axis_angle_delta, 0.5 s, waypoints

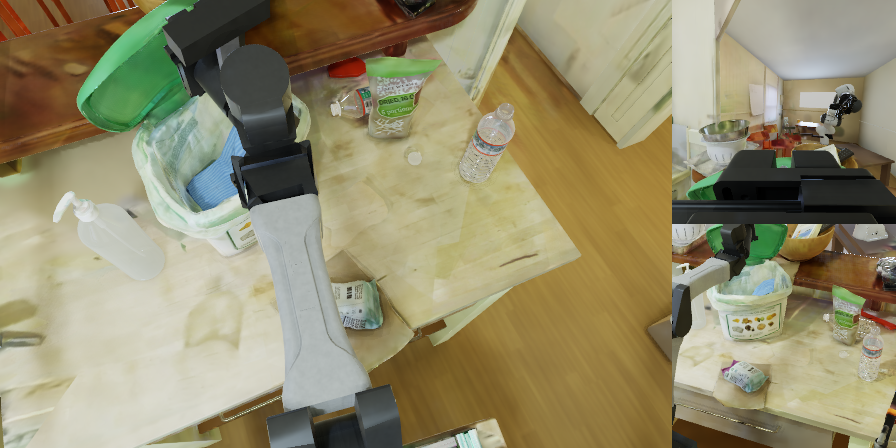R 608 73 418, 86 43 27, 44 -90 4, 0. Camera 150 1 769, 42 -12 -90, -26 -97 0

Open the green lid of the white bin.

position: 2.3 0.9 0.4; rotation: 0.83 0.38 -0.41 1.9
